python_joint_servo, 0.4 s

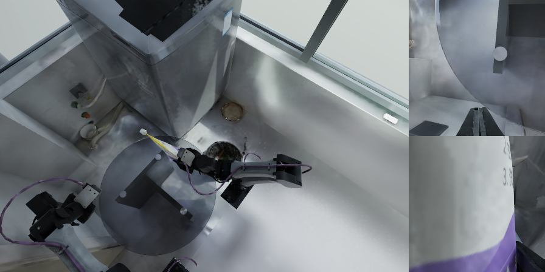R joints 30 51 16 17 17 -4, 295 -169 180, 94 19 -29, 25 -96 15, 49. L joints -3 112 117 -77 22 82, 423 195 242, 25 -39 -88, -97 -8 -24, 0. Camera 11 -11 1116, 25 -31 -92, -78 -63 0
right.servo_j([0.525, 0.886, 0.276, 0.299, 0.305, -0.069])
right.gripper.move(0.049)
left.servo_j([-0.051, 1.961, 2.036, -1.352, 0.392, 1.426])
left.gripper.move(0.000)

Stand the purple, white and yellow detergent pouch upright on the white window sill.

right.servo_j([0.524, 0.841, 0.285, 0.387, 0.292, -0.037])
right.gripper.move(0.009)
left.servo_j([-0.054, 1.953, 2.042, -1.336, 0.383, 1.426])
